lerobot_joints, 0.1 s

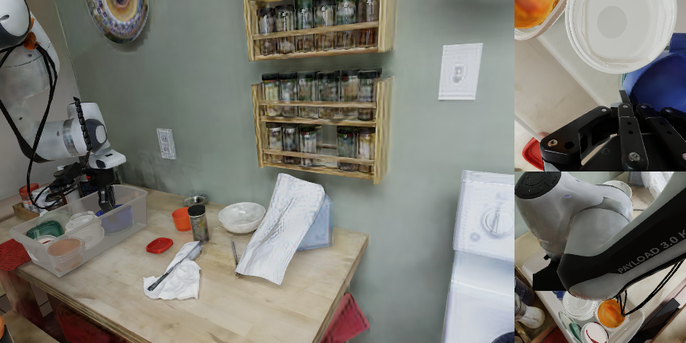R joints 6 16 26 -131 -13 143 81, 445 276 64, -1 -1 -100, 66 75 -1, 4. Camera -62 -609 514, 78 52 -35, 53 -85 -9
{"j1.pos": 5.5, "j2.pos": 15.8, "j3.pos": 25.8, "j4.pos": -131.0, "j5.pos": -12.9, "j6.pos": 143.3, "j7.pos": 81.5, "grip.pos": 4}

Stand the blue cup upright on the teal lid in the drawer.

{"j1.pos": 6.5, "j2.pos": 15.3, "j3.pos": 24.9, "j4.pos": -132.4, "j5.pos": -13.2, "j6.pos": 145.5, "j7.pos": 82.2, "grip.pos": 0}
